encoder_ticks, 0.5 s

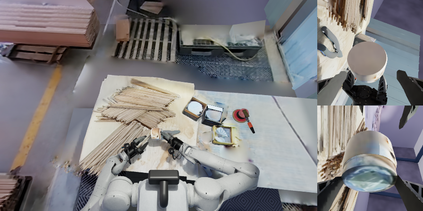R joints -49 -24 -1 -120 -44 12 -16, 358 2 151, 58 80 -17, 5 17 98, 76. L joints 135 -50 -95 -125 -139 30 4, 313 109 157, 65 -75 -14, 36 14 92, 81. Camera 55 13 1297, 42 1 -91, 1 -100 -1
1491,1770,2037,678,1550,2181,1863,76,3587,1478,964,629,464,2395,2097,81

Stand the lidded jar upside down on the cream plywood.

1491,1770,2042,677,1553,2176,1859,35,3586,1481,965,629,465,2392,2092,82
